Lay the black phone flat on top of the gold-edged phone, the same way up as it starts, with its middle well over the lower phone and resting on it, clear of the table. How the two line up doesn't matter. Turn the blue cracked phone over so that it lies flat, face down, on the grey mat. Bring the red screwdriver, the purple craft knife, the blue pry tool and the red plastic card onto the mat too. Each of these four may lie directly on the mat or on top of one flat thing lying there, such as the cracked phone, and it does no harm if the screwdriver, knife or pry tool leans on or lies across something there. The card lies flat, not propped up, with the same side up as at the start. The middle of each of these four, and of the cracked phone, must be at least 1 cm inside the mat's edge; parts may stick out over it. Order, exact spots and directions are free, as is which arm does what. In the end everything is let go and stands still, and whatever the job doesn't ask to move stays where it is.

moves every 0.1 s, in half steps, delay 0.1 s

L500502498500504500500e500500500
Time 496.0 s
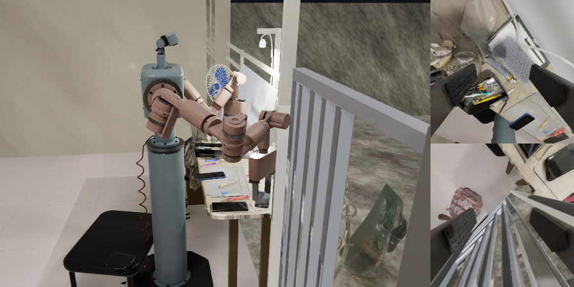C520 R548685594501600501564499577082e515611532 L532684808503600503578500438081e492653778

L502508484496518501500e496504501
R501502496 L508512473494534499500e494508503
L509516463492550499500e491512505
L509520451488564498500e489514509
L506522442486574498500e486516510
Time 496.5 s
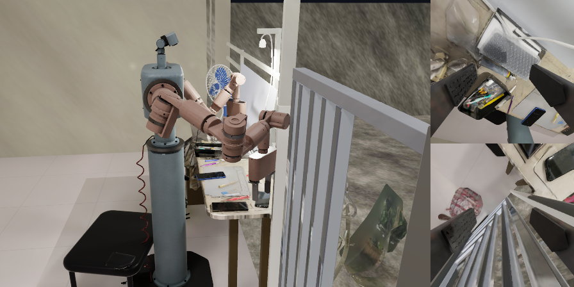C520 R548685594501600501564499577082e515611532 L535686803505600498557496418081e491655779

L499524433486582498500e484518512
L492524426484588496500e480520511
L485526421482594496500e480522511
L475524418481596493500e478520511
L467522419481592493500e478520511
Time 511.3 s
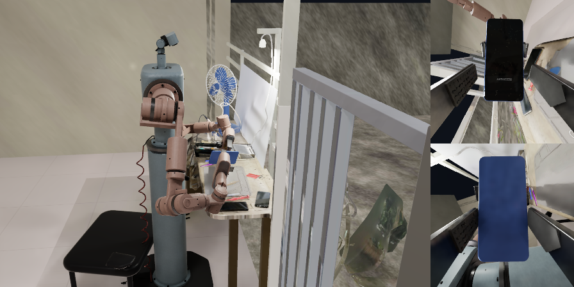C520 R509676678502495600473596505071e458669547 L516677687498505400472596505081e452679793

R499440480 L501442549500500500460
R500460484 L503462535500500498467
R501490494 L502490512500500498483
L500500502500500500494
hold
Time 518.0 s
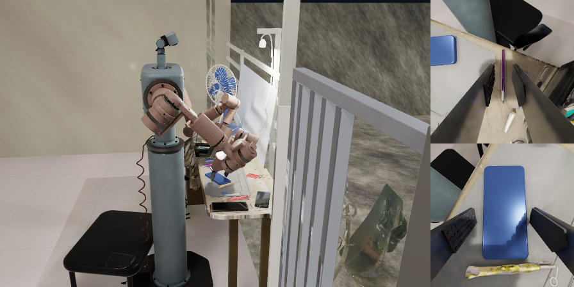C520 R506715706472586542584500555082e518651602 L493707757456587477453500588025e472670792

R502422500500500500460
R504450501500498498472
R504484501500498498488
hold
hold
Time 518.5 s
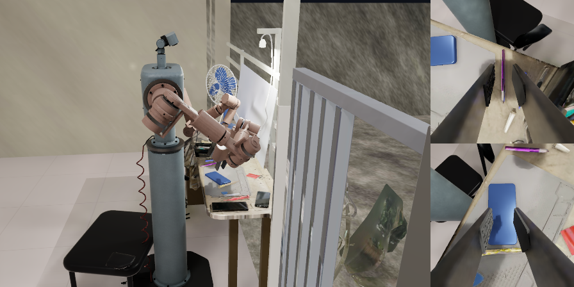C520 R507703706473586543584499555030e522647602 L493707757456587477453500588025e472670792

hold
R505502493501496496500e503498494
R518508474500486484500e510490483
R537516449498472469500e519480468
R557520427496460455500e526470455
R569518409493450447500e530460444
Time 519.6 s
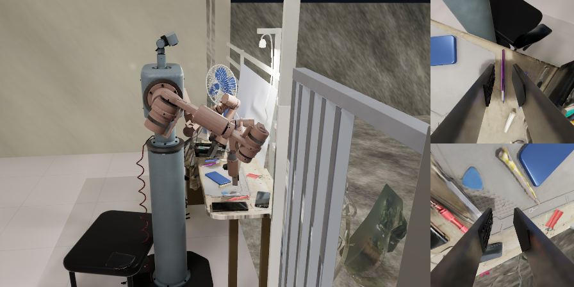C520 R529708671510596525514474596030e531632582 L493707757456587477453500588025e472670792

R547486412481454465500e509454447
R535488434485466476500e506464458
R520492460492480487500e502478474
R508496483497492495500e501490490
R503498496
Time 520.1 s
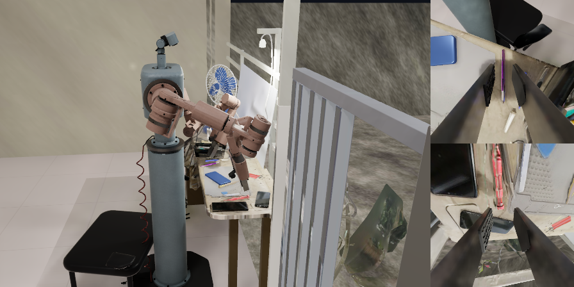C520 R537706654525595518477487597030e533623571 L493707757456587477453500588025e472670792

hold
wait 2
R504512501500500498494
R508522501500500498494
R508528503
R508528503e501498504
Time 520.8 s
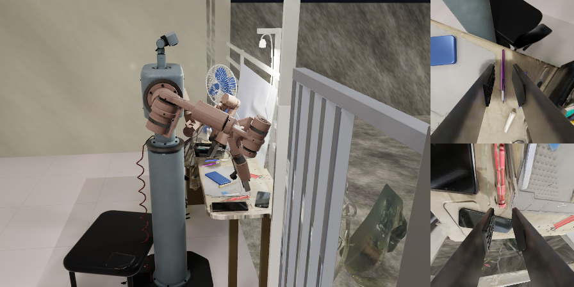C520 R539708654526595519477487596025e532623571 L493707757456587477453500588025e472670792

R506530501e503496506
R504528501
R504528503
R504526503
R500522502
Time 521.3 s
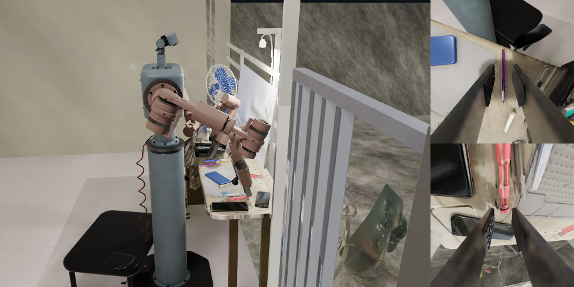C520 R541715655526595519477488596025e532625571 L493707757456587477453500588025e472670792

R500516502e503496506
R500510502500498500475e505492507
R502502500498498500475
R500500500500500500486
R500500502500500500486
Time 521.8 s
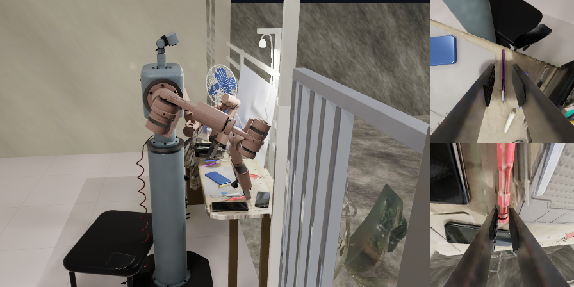C520 R541718655526595518476488596015e532625572 L493707757456587477453500588025e472670792

R500500500500500500486
R500482502
R500464500
R495440495
R487424490
R493450495e512458498
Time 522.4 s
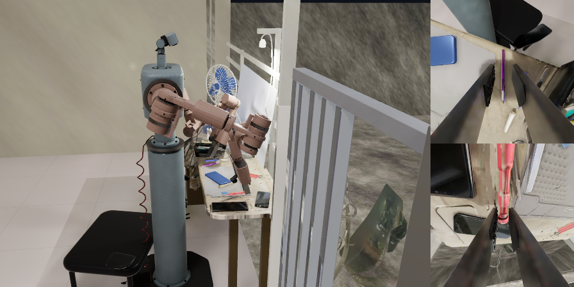C520 R539710654525595518476488596015e534621572 L493707757456587477453500588025e472670792

R502484500e508476501
hold
hold
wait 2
R498504518500498498490e498518516
R490516559501496496490e491562553
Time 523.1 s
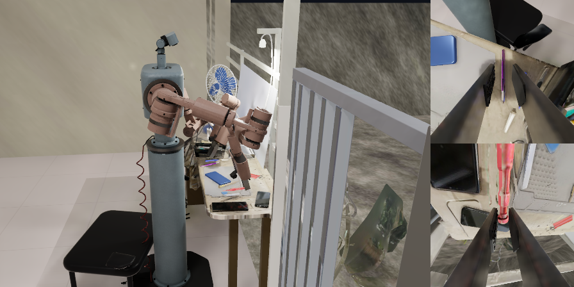C520 R539705654526595518476488596015e534618574 L493707757456587477453500588025e472670792

R475526606e475610595
R454530625e453632619
R442526609501504506490e440620611
R450518570501506508490e449580576
R474508531501504504490e475534533
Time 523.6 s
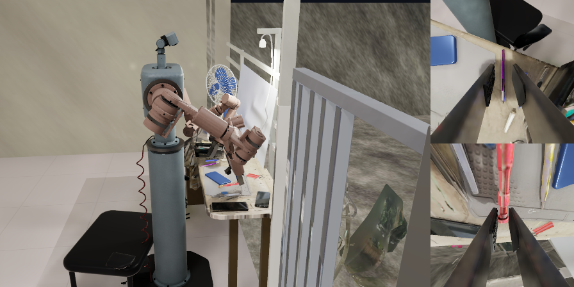C520 R532711678527595518475488596015e527640593 L493707757456587477453500588025e472670792

R491504509
hold
hold
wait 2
R500512498
R500524498
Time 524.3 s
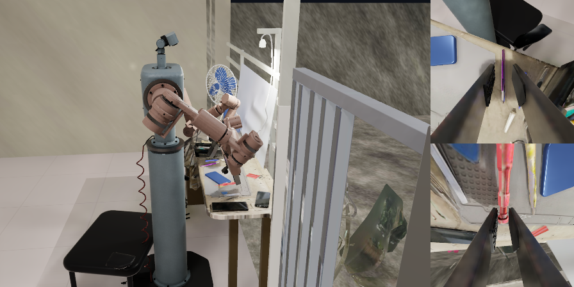C520 R530712680526595519477487596015e524644597 L493707757456587477453500588025e472670792

R500524498
R500518498
R500514500
R500508500500500502514e504494501
R498502500500500502514e506492501
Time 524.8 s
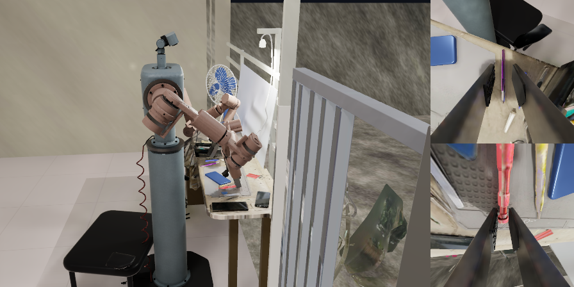C520 R530716680526595519477487596017e523646596 L493707757456587477453500588025e472670792

R500500500500500500510
hold
hold
hold
R500480500
R500460500
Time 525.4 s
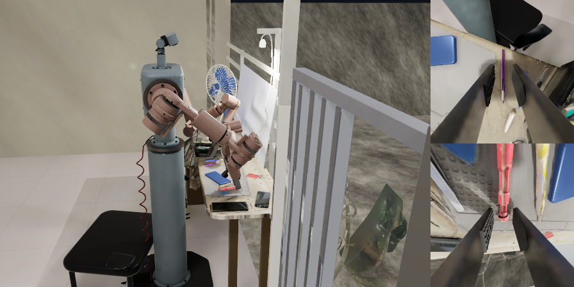C520 R530716680525595518477487596028e524645596 L493707757456587477453500588025e472670792

R502436500500500500540
R502420502500500500540
R502448502500498500530
R502482502500498500515e512480504
R500498500500500500505e506490501
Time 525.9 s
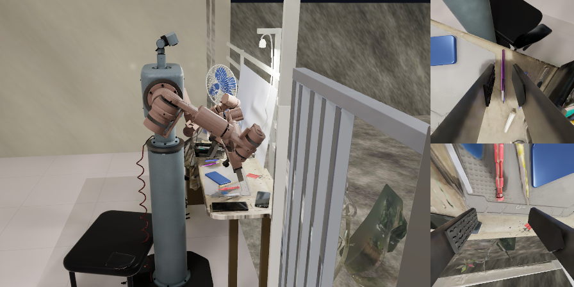C520 R530703680525595518477488596079e528638598 L493707757456587477453500588025e472670792

hold
hold
hold
R506500501500504500500e500500502
R518498499502516500500e499502504
R535498495504532503500e497502506
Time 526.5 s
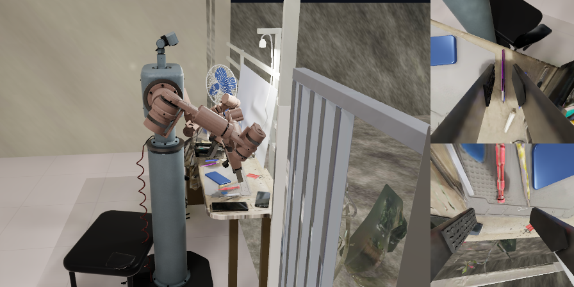C520 R531703679525595518480487597082e528638599 L493707757456587477453500588025e472670792

R552496491503546505500e497502508
R561496484503560506500e496504512
R566496477505570509500e496504512
R567500469505576509500e496504512
R564502462505582511500e496504514
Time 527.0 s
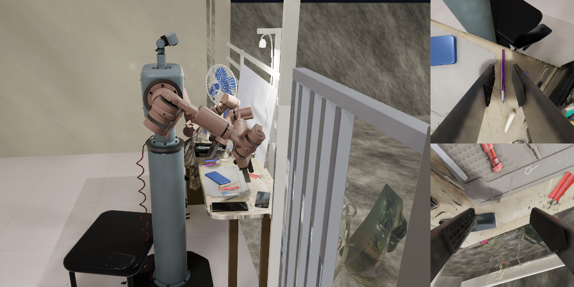C520 R546702675527596508532484593082e528638601 L493707757456587477453500588025e472670792

R556504457504586513500e496506514
R547506452502588512500e496506516
R535510448500586512500e496504514
R524512447498584514500e496504512
R511512449498578514500e496504512
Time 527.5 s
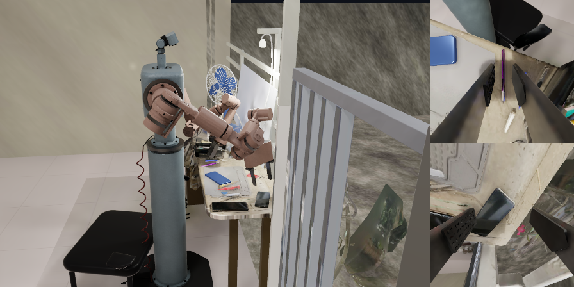C520 R559703663516598492591488540082e527639605 L493707757456587477453500588025e472670792

R502512456496570512500e497504510
R497512461494560511500e497502510
R494510471495548509500e497502508
R491506479497534508500e497502506
R494504487499520506500e500502502
